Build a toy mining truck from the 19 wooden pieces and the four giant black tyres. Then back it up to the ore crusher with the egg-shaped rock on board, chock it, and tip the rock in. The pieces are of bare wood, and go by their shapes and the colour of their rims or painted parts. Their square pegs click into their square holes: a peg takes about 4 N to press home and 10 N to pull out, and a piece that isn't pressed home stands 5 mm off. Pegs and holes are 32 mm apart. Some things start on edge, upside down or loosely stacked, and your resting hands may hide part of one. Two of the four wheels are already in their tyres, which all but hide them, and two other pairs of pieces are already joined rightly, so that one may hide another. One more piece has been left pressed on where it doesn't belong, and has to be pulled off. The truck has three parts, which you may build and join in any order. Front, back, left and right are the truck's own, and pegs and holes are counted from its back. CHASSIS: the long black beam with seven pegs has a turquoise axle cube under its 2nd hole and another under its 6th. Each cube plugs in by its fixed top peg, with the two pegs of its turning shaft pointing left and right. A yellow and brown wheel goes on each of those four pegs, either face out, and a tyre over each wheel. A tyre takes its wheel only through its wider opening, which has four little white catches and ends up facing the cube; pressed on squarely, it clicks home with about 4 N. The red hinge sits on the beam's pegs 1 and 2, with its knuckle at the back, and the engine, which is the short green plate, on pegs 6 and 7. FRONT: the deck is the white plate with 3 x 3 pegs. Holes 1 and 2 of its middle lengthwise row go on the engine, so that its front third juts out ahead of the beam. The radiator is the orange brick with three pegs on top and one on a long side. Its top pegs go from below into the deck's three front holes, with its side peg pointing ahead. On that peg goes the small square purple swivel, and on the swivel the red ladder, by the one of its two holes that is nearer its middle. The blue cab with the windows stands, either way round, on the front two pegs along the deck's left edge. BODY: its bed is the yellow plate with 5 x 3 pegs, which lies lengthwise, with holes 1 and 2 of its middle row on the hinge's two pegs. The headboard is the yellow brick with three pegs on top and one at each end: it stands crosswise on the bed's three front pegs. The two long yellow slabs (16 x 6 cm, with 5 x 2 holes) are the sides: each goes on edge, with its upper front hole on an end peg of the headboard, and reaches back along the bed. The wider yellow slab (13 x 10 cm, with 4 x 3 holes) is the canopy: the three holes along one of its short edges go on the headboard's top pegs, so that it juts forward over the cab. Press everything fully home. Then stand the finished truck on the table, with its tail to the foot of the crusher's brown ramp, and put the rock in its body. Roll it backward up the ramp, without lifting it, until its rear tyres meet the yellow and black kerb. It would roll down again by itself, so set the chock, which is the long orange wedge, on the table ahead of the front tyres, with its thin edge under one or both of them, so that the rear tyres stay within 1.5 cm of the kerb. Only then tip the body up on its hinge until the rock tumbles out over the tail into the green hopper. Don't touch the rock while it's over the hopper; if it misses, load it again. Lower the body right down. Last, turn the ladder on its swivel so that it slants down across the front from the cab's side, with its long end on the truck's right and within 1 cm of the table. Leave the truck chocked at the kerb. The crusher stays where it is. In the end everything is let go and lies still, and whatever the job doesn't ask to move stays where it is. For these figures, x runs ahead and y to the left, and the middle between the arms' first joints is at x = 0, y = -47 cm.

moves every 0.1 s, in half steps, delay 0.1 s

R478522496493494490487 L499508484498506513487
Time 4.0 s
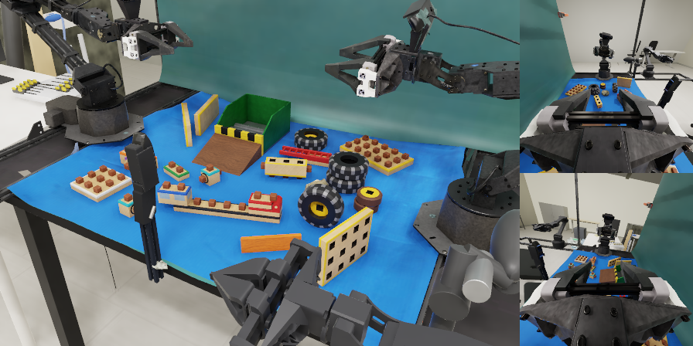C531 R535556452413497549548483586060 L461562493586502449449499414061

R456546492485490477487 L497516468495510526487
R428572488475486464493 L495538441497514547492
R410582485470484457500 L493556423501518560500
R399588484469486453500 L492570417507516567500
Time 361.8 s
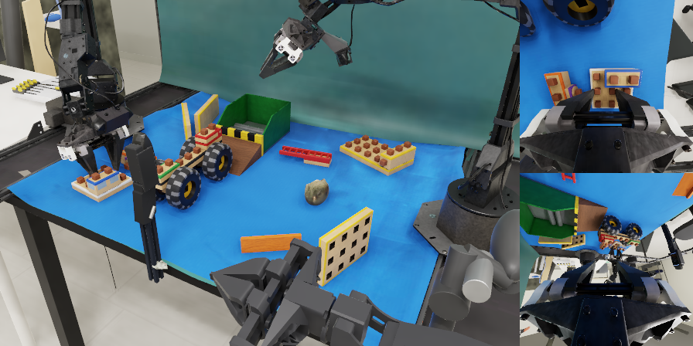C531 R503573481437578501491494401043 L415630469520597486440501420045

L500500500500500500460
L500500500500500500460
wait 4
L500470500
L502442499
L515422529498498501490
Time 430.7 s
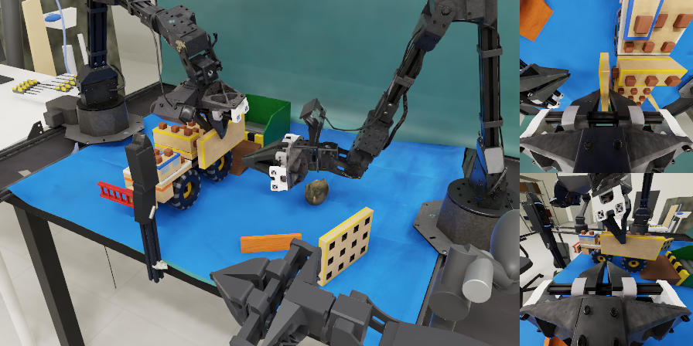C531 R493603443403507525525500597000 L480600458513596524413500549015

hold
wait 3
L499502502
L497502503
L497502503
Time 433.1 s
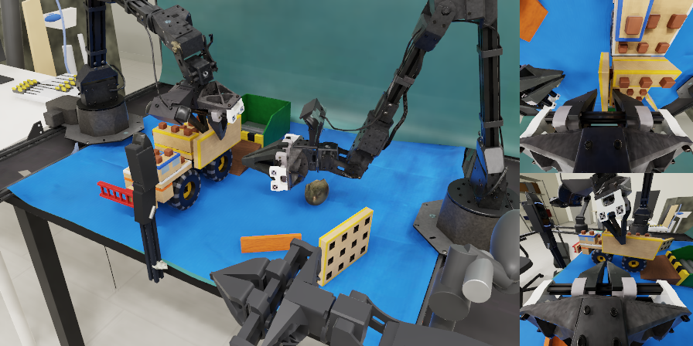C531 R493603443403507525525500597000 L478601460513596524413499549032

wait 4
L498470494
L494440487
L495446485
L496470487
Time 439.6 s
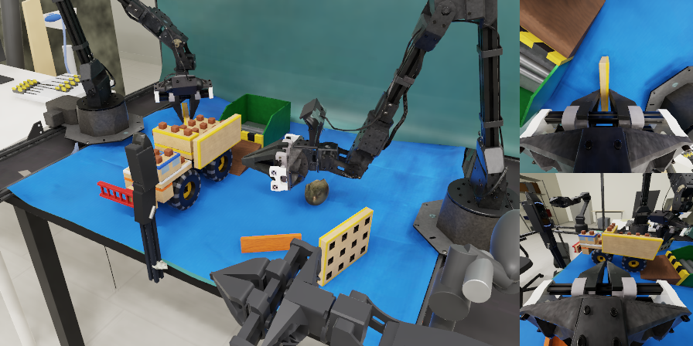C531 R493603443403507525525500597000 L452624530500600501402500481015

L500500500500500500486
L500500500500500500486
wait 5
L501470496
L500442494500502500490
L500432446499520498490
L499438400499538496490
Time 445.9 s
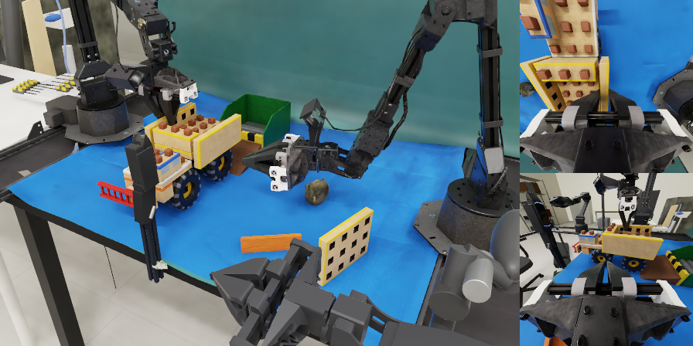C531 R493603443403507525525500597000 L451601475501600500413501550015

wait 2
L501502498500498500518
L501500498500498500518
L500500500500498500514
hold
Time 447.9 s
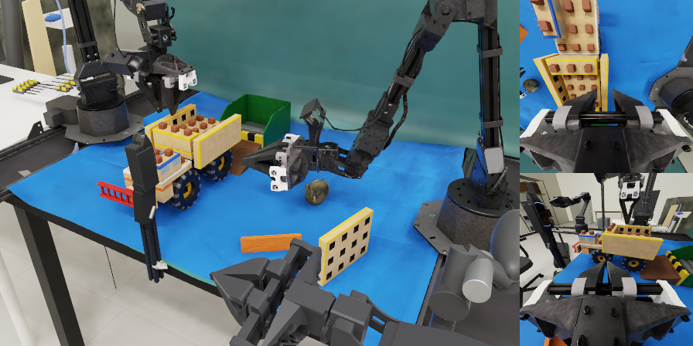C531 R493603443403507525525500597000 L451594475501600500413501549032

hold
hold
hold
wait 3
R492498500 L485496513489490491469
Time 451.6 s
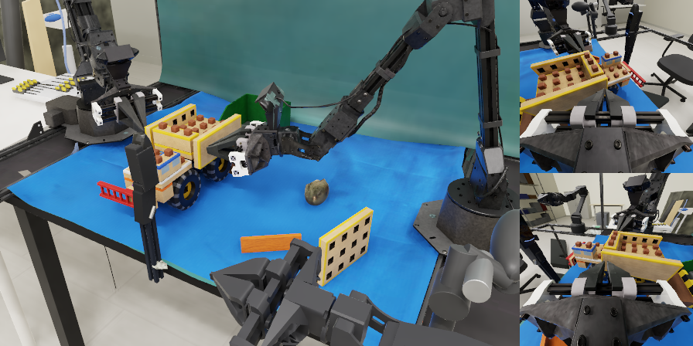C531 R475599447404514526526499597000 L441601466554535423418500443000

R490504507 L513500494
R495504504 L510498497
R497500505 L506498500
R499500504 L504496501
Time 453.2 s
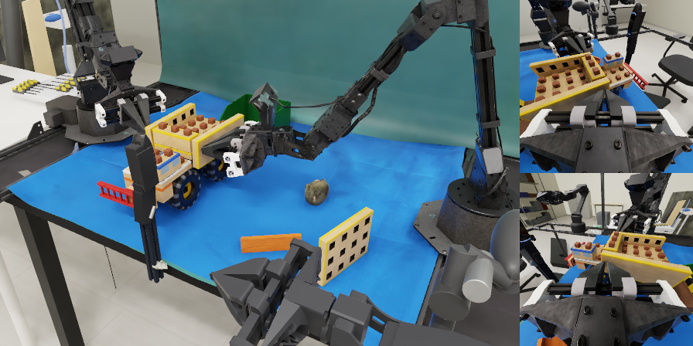C531 R473600447404514525525498597000 L444601464554535424418500442000

R494492514 L513490496
R498494515 L510490497
R498494515 L510490499
R498494515499504504500 L510492499
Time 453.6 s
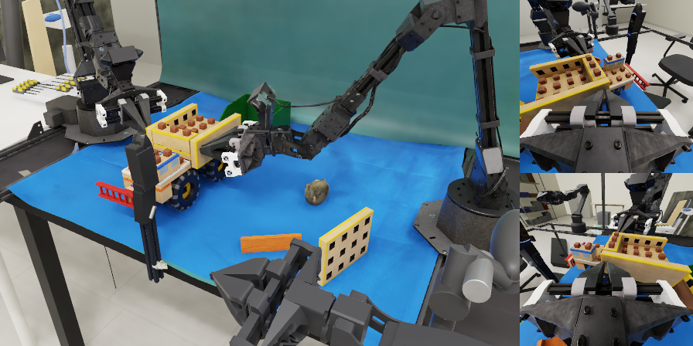C531 R472599448404514525525498597000 L444600464554535424418501443000

R500492515 L510492499
R502494512 L509492502
R502496512 L509492502
R502496512 L508492500
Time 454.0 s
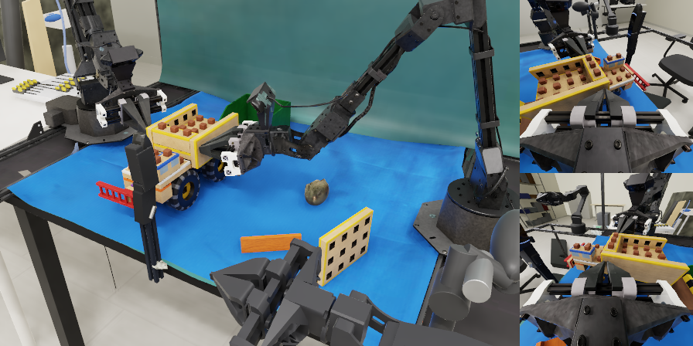C531 R472599448404513525525498597000 L444600463554535424418501443000

R502494512 L508492500
R502494512 L509492502
R502494512 L509492502
R502494512 L508492500
R502494512 L508492500
R502494512 L509492502
R502494512 L509492502
R502494512 L508492500
R502494512 L508492500
R506498505 L501498504
R510500499498502501500 L493502506500500500500
R510502499 L493502506
R515502495 L488500510
R520500492 L485502513
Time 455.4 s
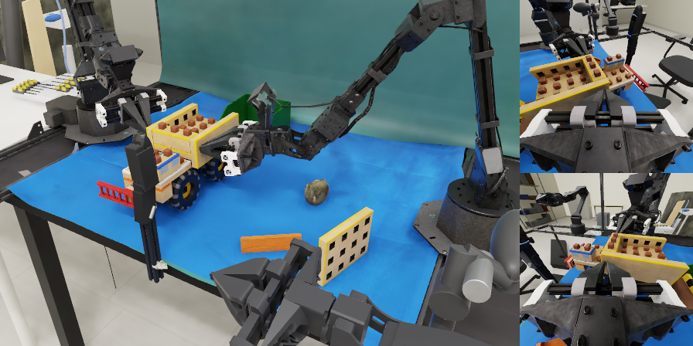C531 R472599448404513526526499597000 L444599464555534424419500442000

R524502489 L482506516
R525496484 L478510517
R524494482 L475510516
R520494484 L477510513
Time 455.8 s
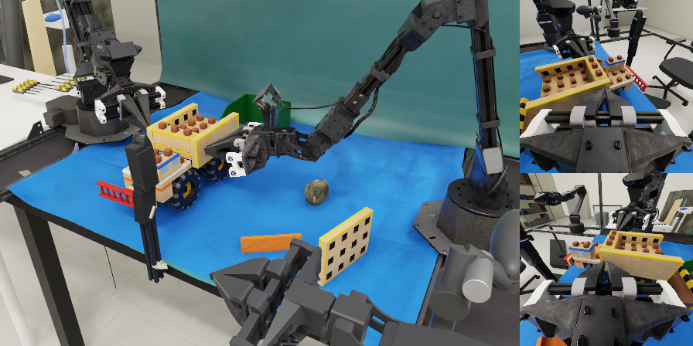C531 R475600448405513527527500596000 L443598466556534424420500441000

R514494483 L481512508
R510496484 L485514505504504501500
R508496485 L487514504504504501500
R508498485 L486512502504504501500
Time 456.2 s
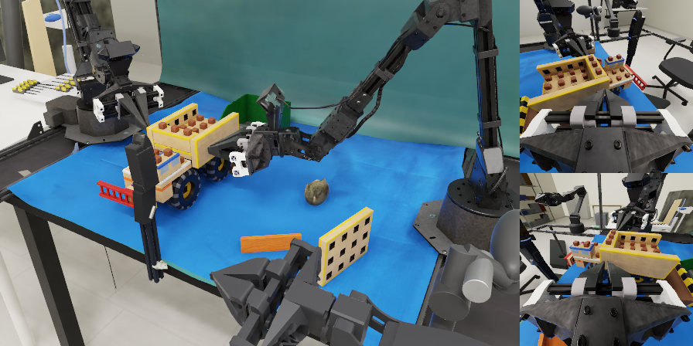C531 R476600448405513527527500596000 L442598467556534424419500441000

R508498485 L486512502504504501500
R504496486 L490508501
R501498489 L494506502
R500498494 L496504501
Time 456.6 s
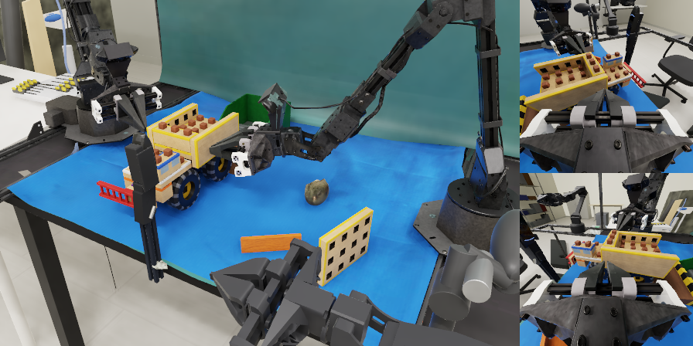C531 R477599447404513526526500597000 L441600467555535424419500442000

hold
hold
hold
hold
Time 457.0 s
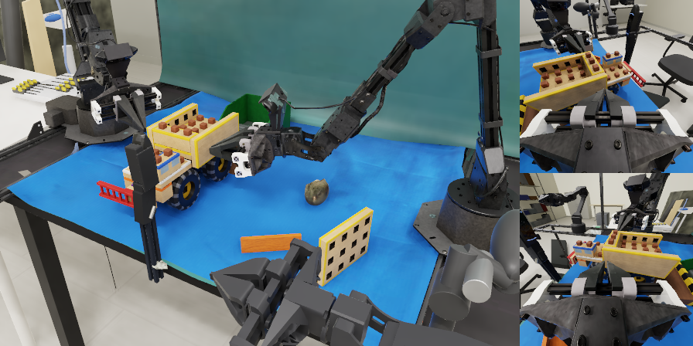C531 R477599446404513526526499597000 L440600467554535424418501442000

R513502488479500494532
R529502477459500489532
R545502461435506484522
R558508449421510480505
R564508443413516476500
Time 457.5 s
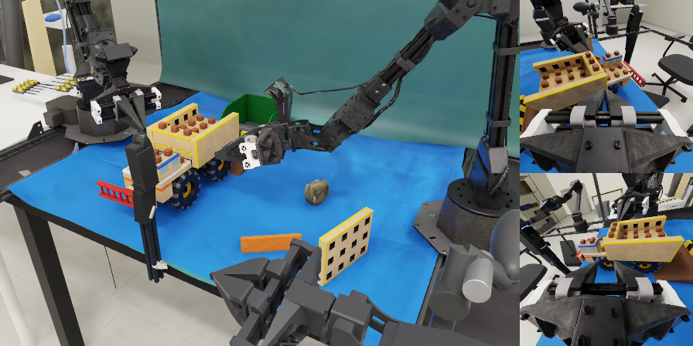C531 R485599439408533521533538587032 L440600467554535424418501442000

R568510442413520474500
R571510443414526471500
R570512441417528468500
R572512441421534467500
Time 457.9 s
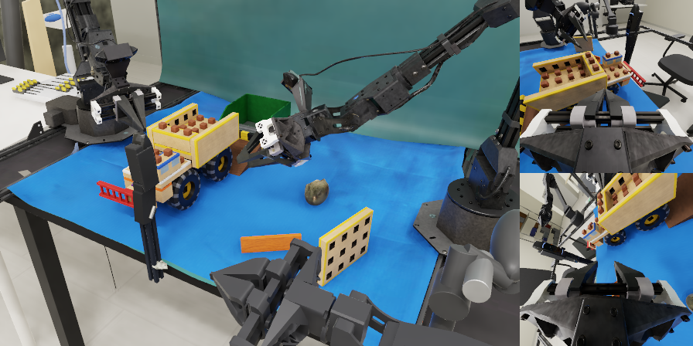C531 R496599430416553512551568552032 L440600467554535424418501442000

R572512441426536464500
R573512438429542459500
R575512436430548454500
R573508438441552451500
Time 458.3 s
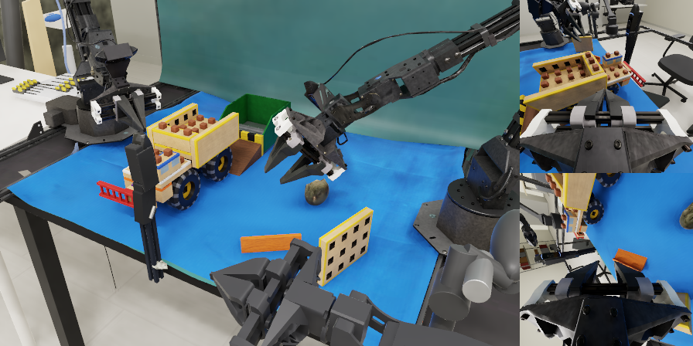C531 R512601418437578502577563494032 L440600467554535424418501442000

R572504441449552448500
R572504441458556444500
R572502441465558438500
R574504440478560434500
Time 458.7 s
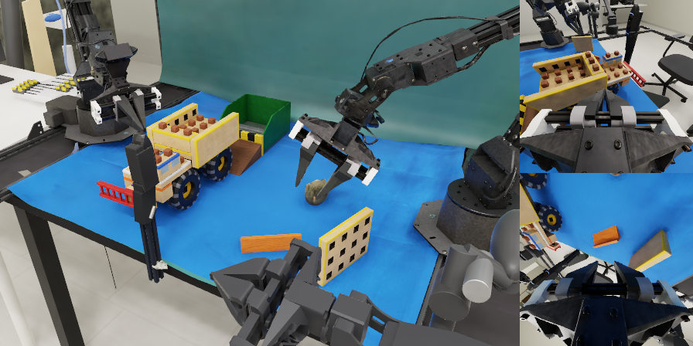C531 R524601408462592496583532455032 L440600467554535424418501442000

R576504442489560428500
R561506454499546442500
R545506470505532455500
R519504488505516475500
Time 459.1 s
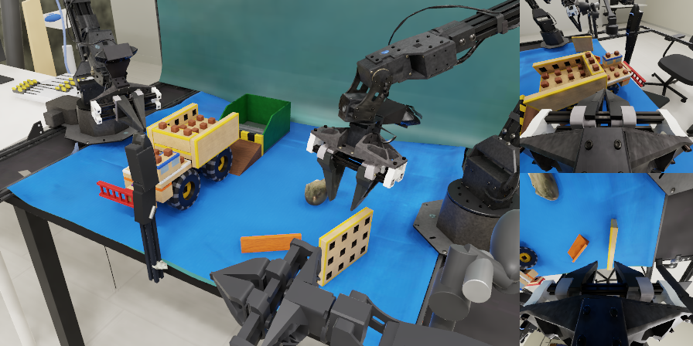C531 R536601399494600498570503429032 L440600467554535424418501442000

R505504496504506486500
R496504501502502493500
R494504502503502495500
R494506500
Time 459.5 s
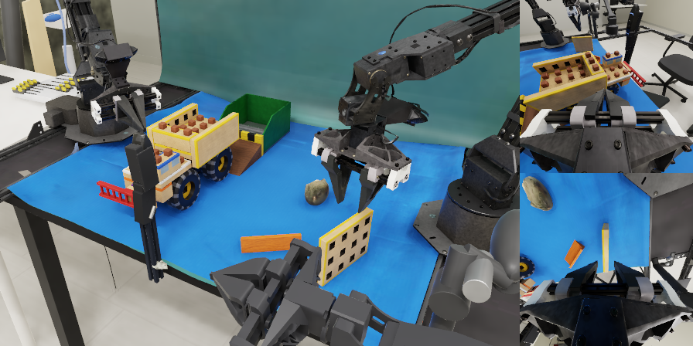C531 R537601398498600499569501427032 L440600467554535424418501442000

R494506502
R498504501
hold
hold
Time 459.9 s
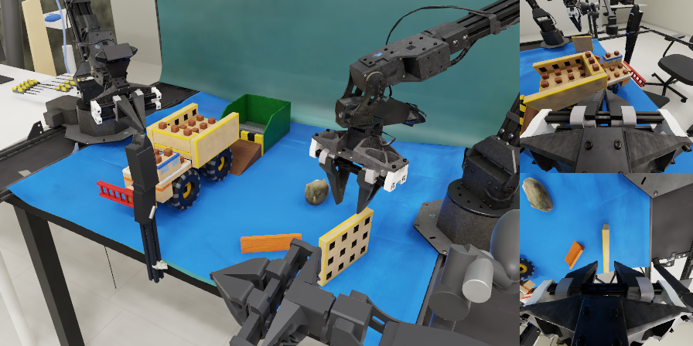C531 R537601398500600500568501427032 L440600467554535424418501442000

hold
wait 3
R500514500
R500528500
R502538499
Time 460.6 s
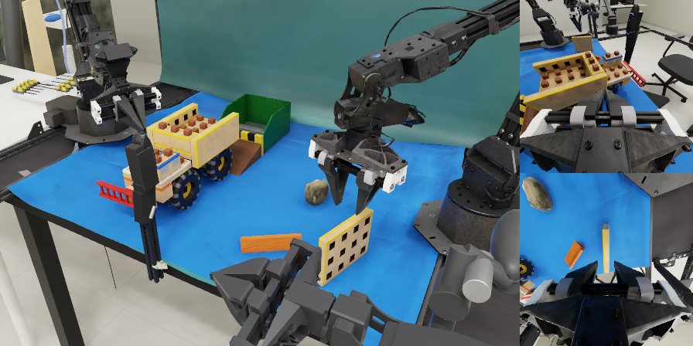C531 R536604398499600500568501427032 L440600467554535424418501442000

R507540502
R507536502
R507524502
R507522504
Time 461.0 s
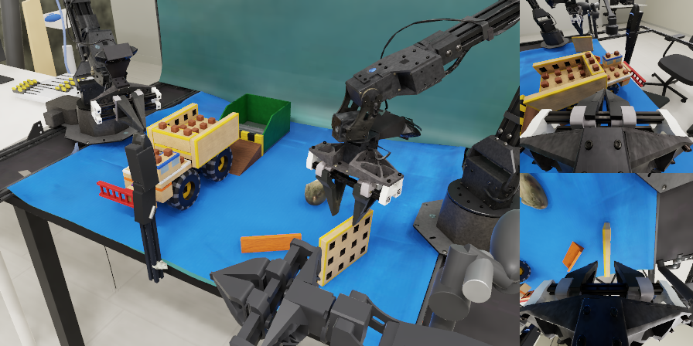C531 R536608398499600500568501427032 L440600467554535424418501442000

R507522502
R507524504
R509524503
R509522503
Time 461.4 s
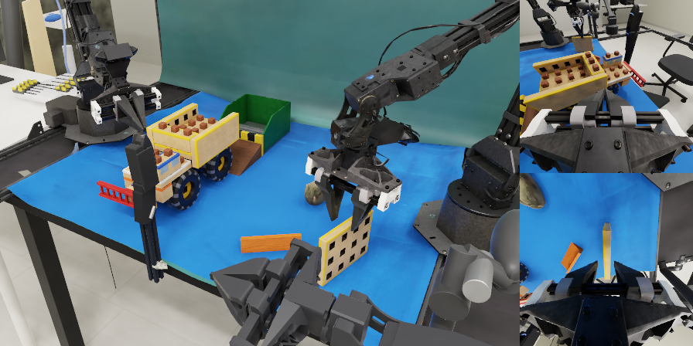C531 R536610398499600500568501427032 L440600467554535424419501442000

R509520503
R507516504
R509510503
R509508503
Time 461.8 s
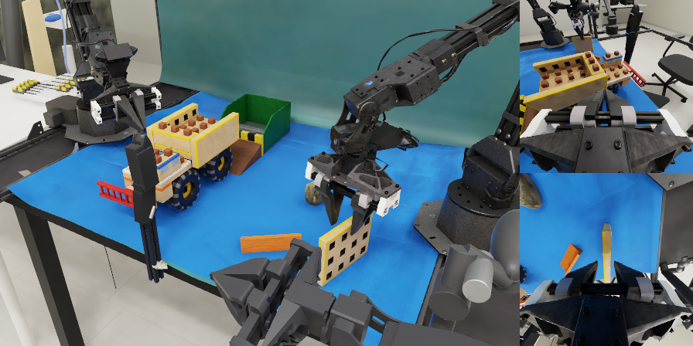C531 R536612398499600500568501427032 L440600467554535424419501442000

R509508503
R509508502
R509508503
R505504503
R502502501
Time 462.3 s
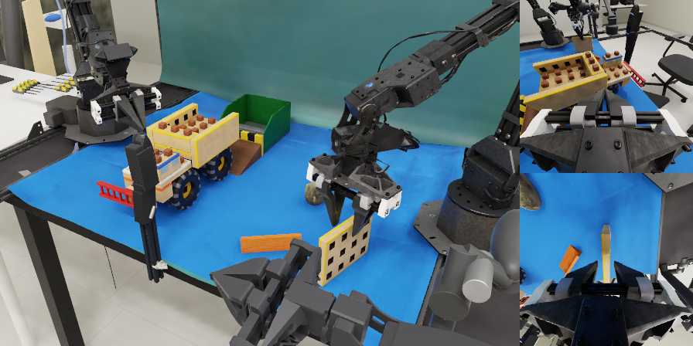C531 R537613398499600500568501427032 L440600467554535424419501442000

hold
hold
R502500499499500498468
R500500500499500498468
R500500500500500500482
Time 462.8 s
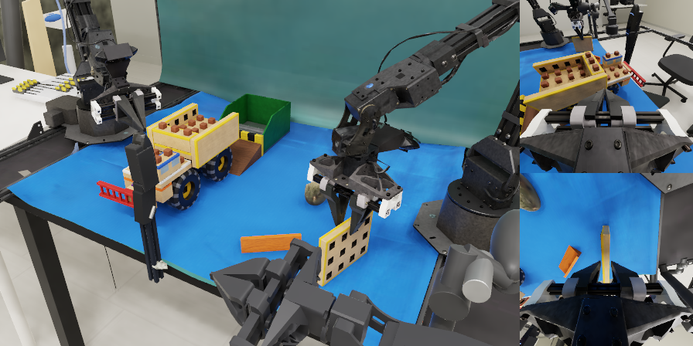C531 R537613398500600500568500427015 L440600467554535424419501442000

R500500500500500500486
R500500500500500500486
R500500500500500500486
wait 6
R500470500
R498440501499500502490
R471398507489500533490
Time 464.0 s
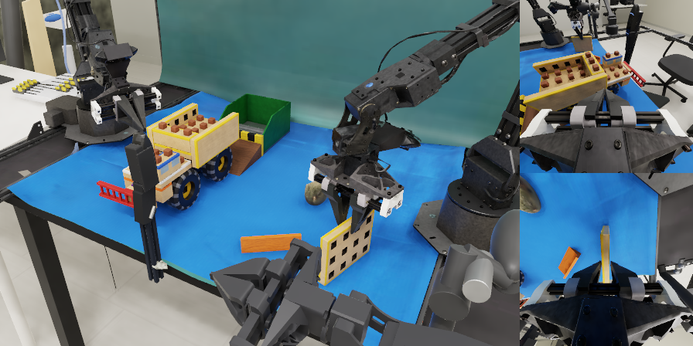C531 R538610398502600501568499427015 L440600467554535424419501442000

R444374515481500562490
R414372532482502585490
R401380544484502593490
R391396556495498593490
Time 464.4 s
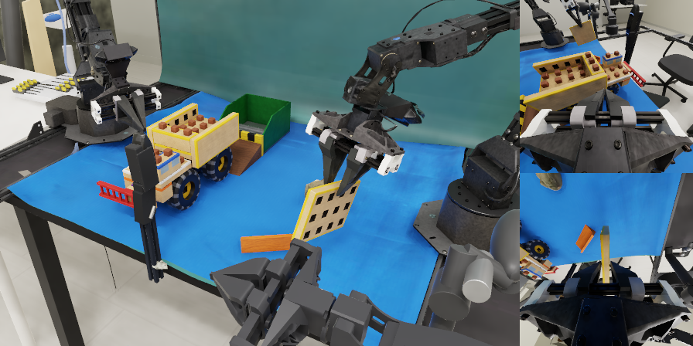C531 R526591402461592490565520427015 L440600467554535424419501442000

R390408566504500589490
R385420570517502585490
R382428573526504580490
R378442574538508570490
